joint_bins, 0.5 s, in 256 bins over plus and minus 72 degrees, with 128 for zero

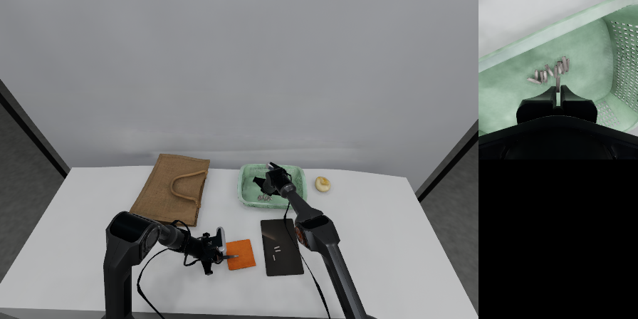R joints 16 159 -138 0 51 46, 571 -89 57, 35 12 -93, 37 89 26, 4. L joints -21 121 -42 85 -25 -29, 277 92 42, 12 -52 -85, 98 18 3, 13. Camera -89 -12 989, 67 4 -74, 4 -100 -2

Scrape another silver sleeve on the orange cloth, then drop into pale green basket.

128 128 129 128 127 127 50 128 128 128 128 128 128 0
